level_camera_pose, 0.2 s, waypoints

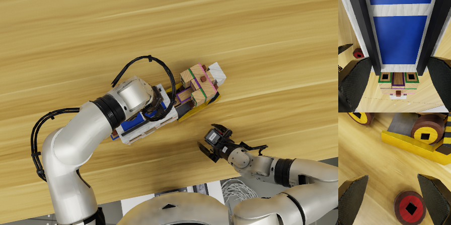R 112 837 100, -47 72 51, 64 -12 76, 62. L -32 722 170, 21 97 11, -48 0 88, 64. Camera 894, 0 98 20, 100 0 0
R528709275453572551564488576062 L492681292521597511452500588064

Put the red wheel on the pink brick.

R534708275457579542563493577063 L492681292521597511452500588023
